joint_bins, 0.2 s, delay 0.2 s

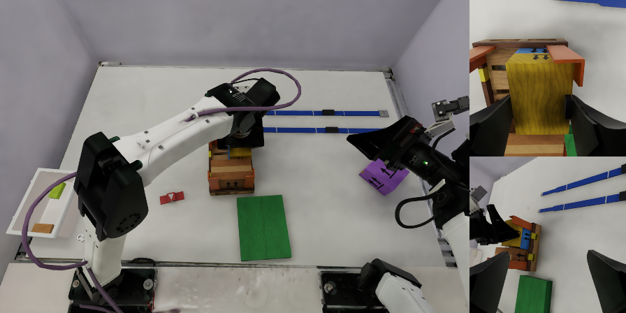R joints -24 57 38 -7 -50 22, 300 -286 215, 83 47 -29, 19 -73 -65, 91. L joints -46 123 108 -58 -18 -46, 353 -2 106, 43 2 -90, 8 -100 1, 60. Camera 9 3 706, 45 1 -89, 2 -100 -1

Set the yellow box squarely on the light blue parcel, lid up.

128 128 128 128 128 128 255 128 128 128 128 128 128 134
